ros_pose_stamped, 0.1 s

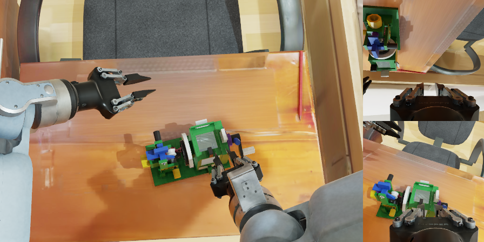R 341 -93 139, 64 14 -75, 33 -94 11, 20. L 471 42 192, 33 -76 -57, 94 33 10, 24. Camera 102 -2 1099, 31 -2 -95, -5 -100 0
right_pose: {position: {x: 0.3410, y: -0.0935, z: 0.1392}, orientation: {x: -0.920, y: -0.174, z: -0.352, w: 0.009}}
right_gripper: {position: 0.0198}
left_pose: {position: {x: 0.4708, y: 0.0419, z: 0.1915}, orientation: {x: 0.528, y: 0.710, z: -0.231, w: 0.405}}
left_gripper: {position: 0.0238}

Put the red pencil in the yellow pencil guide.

right_pose: {position: {x: 0.3580, y: -0.1046, z: 0.1570}, orientation: {x: -0.904, y: -0.249, z: -0.347, w: -0.009}}
left_pose: {position: {x: 0.4708, y: 0.0421, z: 0.1913}, orientation: {x: 0.529, y: 0.709, z: -0.232, w: 0.404}}
left_gripper: {position: 0.0241}
